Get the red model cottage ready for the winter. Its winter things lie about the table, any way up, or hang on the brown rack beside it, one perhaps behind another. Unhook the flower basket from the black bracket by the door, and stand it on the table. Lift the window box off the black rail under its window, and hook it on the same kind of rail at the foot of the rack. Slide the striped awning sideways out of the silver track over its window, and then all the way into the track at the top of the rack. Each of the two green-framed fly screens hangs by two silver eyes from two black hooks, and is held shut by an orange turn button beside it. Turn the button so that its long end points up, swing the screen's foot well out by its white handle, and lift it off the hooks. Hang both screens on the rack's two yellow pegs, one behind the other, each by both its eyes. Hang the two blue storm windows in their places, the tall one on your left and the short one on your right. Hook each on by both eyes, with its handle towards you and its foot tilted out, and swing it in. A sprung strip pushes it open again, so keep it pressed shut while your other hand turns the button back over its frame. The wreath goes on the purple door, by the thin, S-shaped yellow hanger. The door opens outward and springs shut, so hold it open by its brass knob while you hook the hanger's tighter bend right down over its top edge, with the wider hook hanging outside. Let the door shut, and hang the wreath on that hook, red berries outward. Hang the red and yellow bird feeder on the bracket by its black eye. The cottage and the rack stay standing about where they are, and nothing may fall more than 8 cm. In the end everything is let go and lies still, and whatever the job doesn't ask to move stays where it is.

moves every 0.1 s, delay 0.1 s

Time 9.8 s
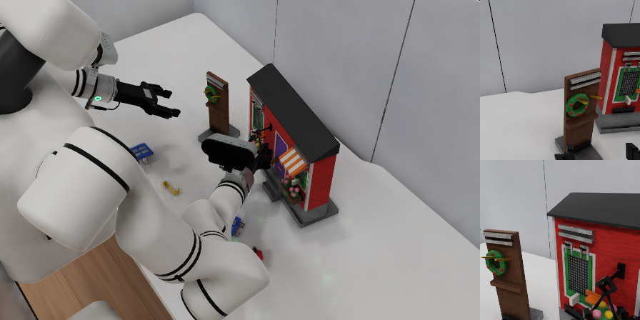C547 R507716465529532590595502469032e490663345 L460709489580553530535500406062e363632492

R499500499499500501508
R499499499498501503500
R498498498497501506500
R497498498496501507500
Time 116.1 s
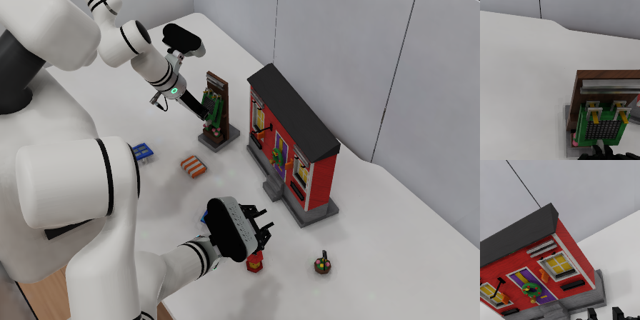C547 R509707408556546569548550428022e466652301 L476721491535587536572500431006e421615493

L499502498
hold
hold
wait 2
L500500500500500500515
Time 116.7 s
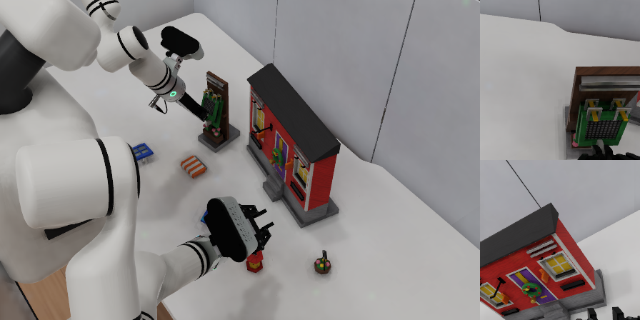C547 R509707408556546569548550428022e466652301 L476722490536586537572500430006e421616492

L500500500500500500515
L500500500500500500510
hold
hold
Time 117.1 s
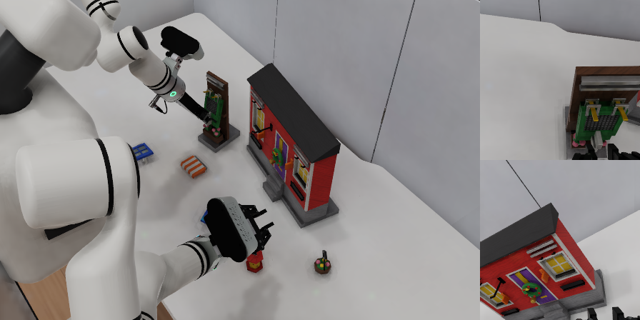C547 R509707408556546569548550428022e466652301 L476722490536586537572500430020e421616492

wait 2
L498495498
L496490496
L493492489498501501540
L490497484497502503540
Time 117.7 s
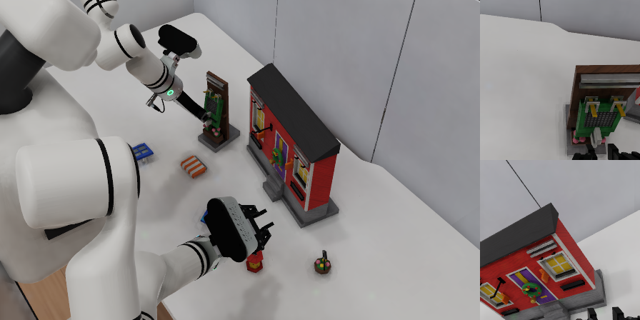C547 R509707408556546569548550428022e466652301 L474720489535586536572500430026e421615493

L488508478495504506530
L488516475493505507511
L489518476493504506500
L489516480495504506500
